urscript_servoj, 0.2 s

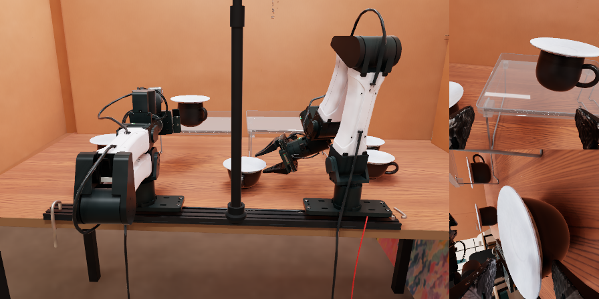R joints 15 79 14 15 -55 46, 201 -59 81, 17 88 -44, -8 -44 -90, 48. L joints 1 1 1 -4 1 -4, 243 252 200, 100 0 -6, 1 -100 8, 96. Camera -806 8 443, 95 5 -31, 5 -100 0
servoj([0.2533, 1.3834, 0.2503, 0.2579, -0.9524, 0.7973]) # right
rq_move(129) # right
servoj([0.0203, 0.0186, 0.0257, -0.0671, 0.0225, -0.0728]) # left
rq_move(0) # left

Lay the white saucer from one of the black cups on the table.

servoj([0.2539, 1.3885, 0.2305, 0.2618, -0.9324, 0.8085]) # right
rq_move(131) # right
